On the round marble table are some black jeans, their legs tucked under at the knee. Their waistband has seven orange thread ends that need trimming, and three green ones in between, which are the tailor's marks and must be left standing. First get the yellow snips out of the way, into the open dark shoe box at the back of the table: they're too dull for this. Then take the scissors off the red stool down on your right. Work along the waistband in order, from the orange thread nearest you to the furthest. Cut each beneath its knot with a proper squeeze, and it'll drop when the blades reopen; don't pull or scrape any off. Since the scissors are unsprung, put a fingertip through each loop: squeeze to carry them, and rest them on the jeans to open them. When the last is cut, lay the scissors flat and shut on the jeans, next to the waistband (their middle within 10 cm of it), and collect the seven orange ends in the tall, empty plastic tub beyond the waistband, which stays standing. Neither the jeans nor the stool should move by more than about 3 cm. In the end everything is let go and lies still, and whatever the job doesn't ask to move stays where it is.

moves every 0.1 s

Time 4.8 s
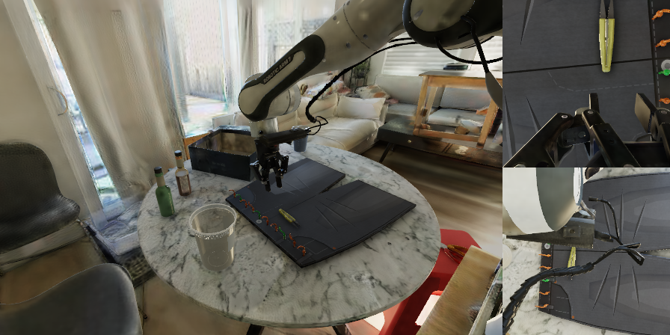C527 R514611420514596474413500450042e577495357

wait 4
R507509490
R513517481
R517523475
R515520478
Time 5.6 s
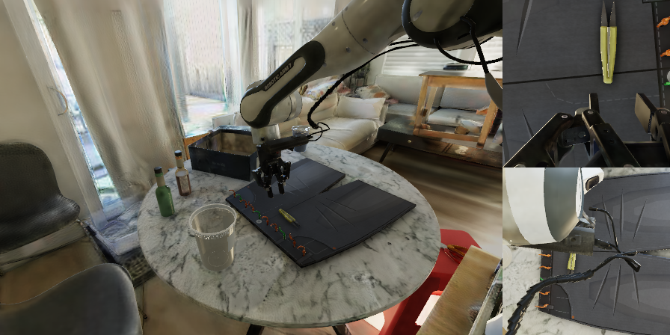C527 R516617417516595472413500450042e577495357

R513517481
R510513485
R509511488503499502500
R508510489503499502500
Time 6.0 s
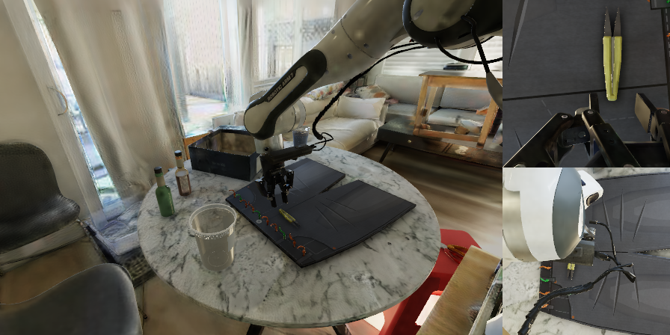C527 R518622413516595472413500450042e577495357

R507508490
R506506491
R506505492
R505503494
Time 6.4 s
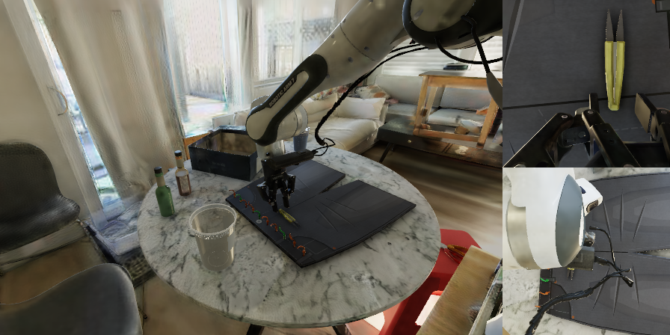C527 R519626411516595473413500450042e576495357

R505502495
R504502496
R504502496
R504503496
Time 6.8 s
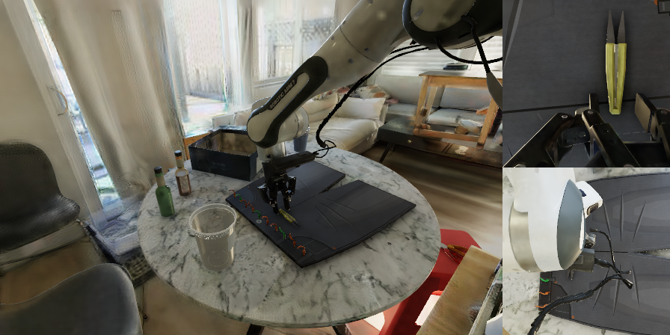C527 R520627411516595473413500450042e576495357

R503502496
R503501497
R502500497502499501460
R502499498502499501460
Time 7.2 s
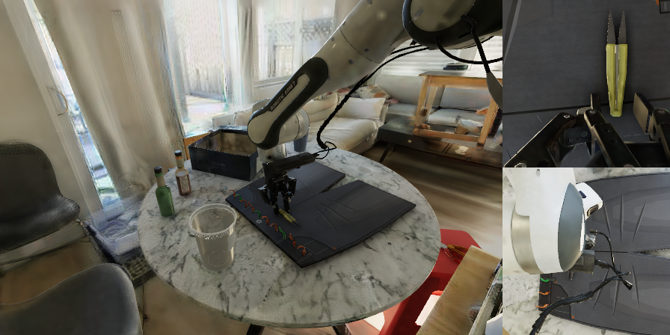C527 R520627411515595473413500450034e577495357

R502498497502499501461
R502498497501499501472
R502499497500499500481
R502499499500500500489
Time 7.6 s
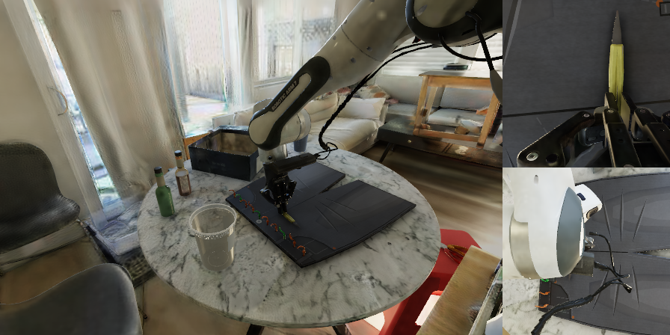C527 R520627410515595474414500450011e577494356

R501499500500500500489
R501499500500500500489
hold
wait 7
R500477503502499501490
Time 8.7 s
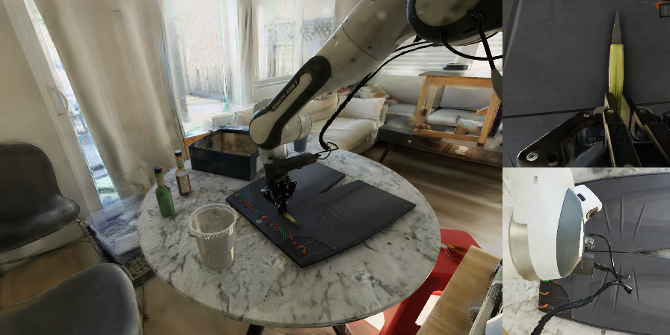C527 R520627410515596474414500450011e577493355

R499454506503499502490
R496448515509498507490
R496450521514497510490
R497462525518496512490
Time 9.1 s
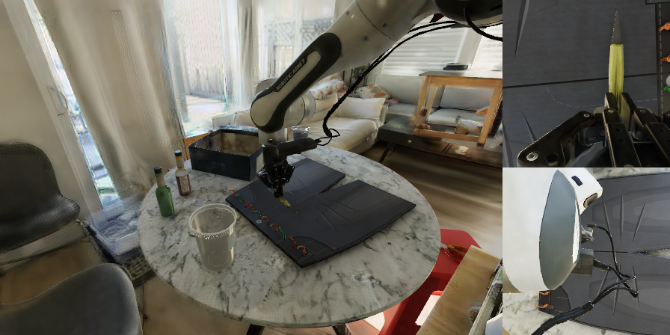C527 R517613416507599485414498449011e581486351

R498474527520496513490
R498480529521495513490
R497482531522495513490
R494477536522494513490
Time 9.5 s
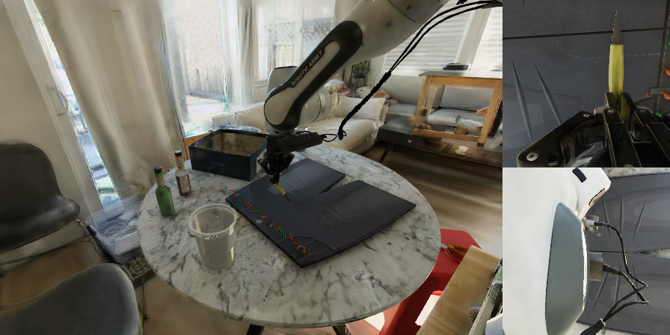C527 R514606426492599507415497447011e586480346

R492472541522494513490
R489464547520494511490
R487459552518493509490
R485455556516493508490
